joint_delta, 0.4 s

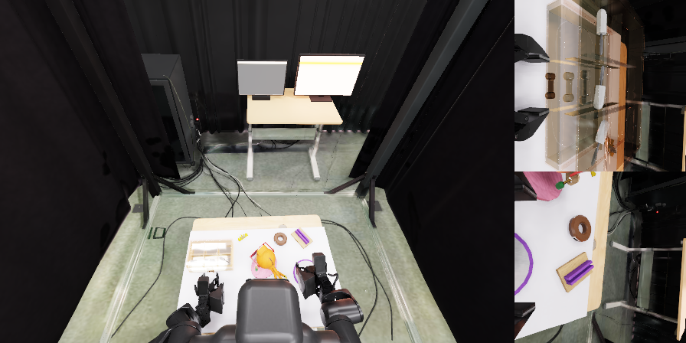R joints 27 -9 -10 -161 -18 79 -1, 364 -237 151, 82 8 -57, 12 -99 3, 105. L joints 28 58 -32 -127 47 -2 48, 349 239 19, 89 2 -46, 2 -100 0, 56. Camera -42 38 1211, 68 -4 -73, -3 -100 2

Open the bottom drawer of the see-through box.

L489494500505506510497499
